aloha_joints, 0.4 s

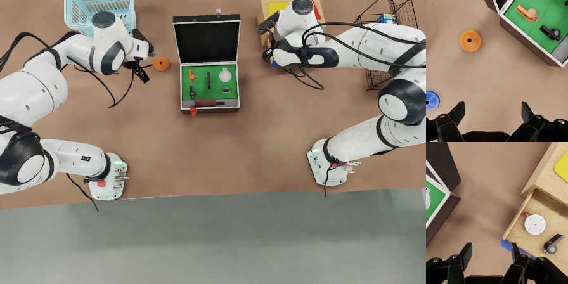R joints 19 -3 10 -140 2 145 -7, 440 -279 168, 8 5 -99, 57 -82 1, 65. L joints -12 -19 -20 -147 -7 129 27, 362 309 216, 0 0 -100, -79 -61 0, 89. Camera -156 16 1217, 20 0 -98, -6 -100 -1
[-0.209, -0.323, -0.340, -2.560, -0.131, 2.256, 0.473, 1.00, 0.329, -0.055, 0.174, -2.448, 0.027, 2.524, -0.125, 0.72]

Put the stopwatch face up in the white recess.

[-0.209, -0.323, -0.340, -2.560, -0.131, 2.256, 0.473, 1.00, 0.258, 0.049, 0.100, -2.343, 0.069, 2.518, -0.418, 0.72]
